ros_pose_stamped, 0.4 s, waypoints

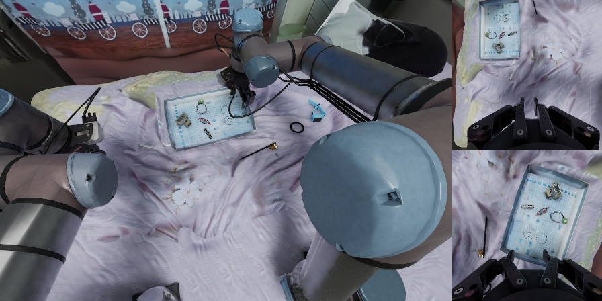R 639 -119 164, 1 1 -100, 93 37 1, 70. L 440 341 269, 14 0 -99, -99 -3 -14, 24. Camera 162 36 785, 40 -9 -91, -21 -98 0
right_pose: {position: {x: 0.6394, y: -0.1187, z: 0.1640}, orientation: {x: 0.559, y: 0.829, z: 0.007, w: 0.001}}
right_gripper: {position: 0.0695}
left_pose: {position: {x: 0.4400, y: 0.3410, z: 0.2690}, orientation: {x: -0.715, y: 0.695, z: -0.051, w: 0.051}}
left_gripper: {position: 0.0241}

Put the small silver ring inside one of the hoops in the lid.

right_pose: {position: {x: 0.6397, y: -0.1193, z: 0.1656}, orientation: {x: 0.559, y: 0.829, z: 0.008, w: 0.002}}
right_gripper: {position: 0.0701}
left_pose: {position: {x: 0.4400, y: 0.3410, z: 0.2691}, orientation: {x: -0.715, y: 0.695, z: -0.052, w: 0.051}}
left_gripper: {position: 0.0237}
